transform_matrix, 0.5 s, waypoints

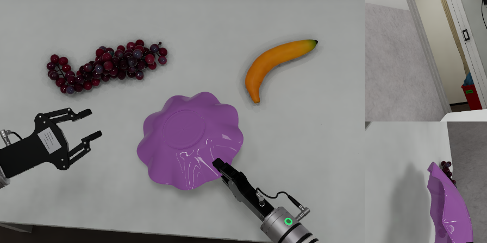R 388 -30 83, 63 72 -28, 20 21 96, 17. L 372 180 302, 58 -82 -1, -78 -55 -28, 30. Camera 180 10 984, 30 5 -95, 15 -99 0
right matrix: -0.753 0.197 0.628 0.388 0.658 0.206 0.724 -0.030 0.013 0.959 -0.285 0.083; gripper: 0.017
left matrix: -0.225 -0.784 0.578 0.372 -0.165 -0.554 -0.816 0.180 0.960 -0.279 -0.005 0.302; gripper: 0.030

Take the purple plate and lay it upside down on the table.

right matrix: -0.750 0.267 0.605 0.380 0.661 0.302 0.687 -0.044 0.001 0.915 -0.403 0.046; gripper: 0.019
left matrix: -0.226 -0.784 0.578 0.372 -0.167 -0.554 -0.816 0.180 0.960 -0.281 -0.006 0.302
